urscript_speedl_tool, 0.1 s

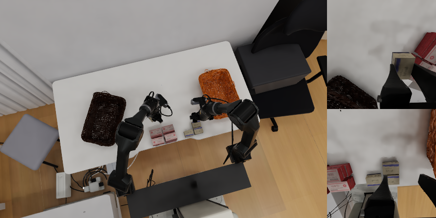R 210 1323 352, -4 100 4, 98 3 17, 63. L -56 1323 367, -1 100 -2, 66 -1 -75, 35. Camera 1428, 0 96 29, 100 0 0

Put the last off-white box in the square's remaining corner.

speedl(in_tool([0.107, 0.220, -0.093, -0.04, 0.06, 0.89]), a=5) # right
rq_move(74) # right
speedl(in_tool([0.149, 0.133, -0.043, 0.03, -0.03, 0.52]), a=5) # left
rq_move(255) # left
